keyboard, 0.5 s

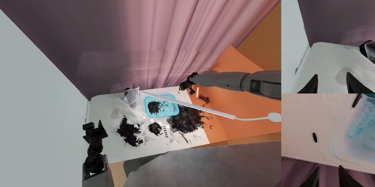R 405 812 550, -17 98 13, -85 -8 -51, 26. L -251 584 151, -31 38 87, 94 0 34, 39. Base. Head -26 58. Camera 915, 1 85 52, 100 -1 0

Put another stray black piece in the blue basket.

R> d12 f59 w18 i3 q7 j2 B 0 0 -0.1
